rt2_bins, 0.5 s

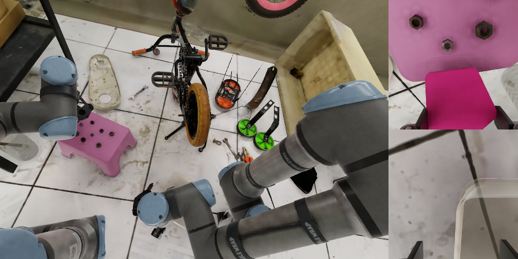R 64 -63 29, 0 -21 -98, 85 -52 11, 88. L 439 330 174, 21 36 -91, -82 58 4, 77. Camera -3 2 850, 47 -21 -86, -10 -98 19

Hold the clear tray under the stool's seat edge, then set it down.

0 128 128 128 127 128 130 0 128 128 128 128 128 128 148
